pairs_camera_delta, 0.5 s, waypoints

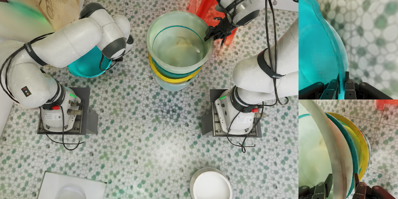R 323 -323 1142, -40 28 87, 91 1 41, 43. L -272 -277 1505, -44 18 88, 88 27 39, 10. Camera 1457, 0 -27 -96

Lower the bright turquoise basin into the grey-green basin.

R: position x=+20 y=-19 z=-98 rotation rx=-0.5 ry=-1.3 rz=-6.1 grip=+1 | L: position x=+1 y=-2 z=-9 rotation rx=+0.0 ry=+0.0 rz=+0.1 grip=-10
